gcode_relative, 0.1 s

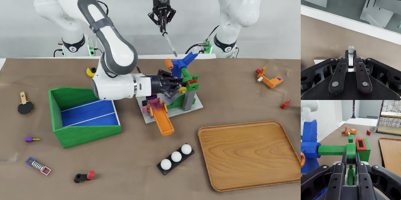R 437 111 176, -29 92 -26, 95 30 0, 18. L 114 53 182, 26 10 -96, -30 95 2, 11. Camera 1030 -45 896, -58 3 -82, 2 100 2

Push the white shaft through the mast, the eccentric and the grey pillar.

T1 G91 G1 X0.0 Y0.0 Z0.0 A0.0 B0.0 C0.0 S0.1
T2 G91 G1 X1.9 Y0.7 Z0.1 A0.0 B0.0 C0.0 S0.0
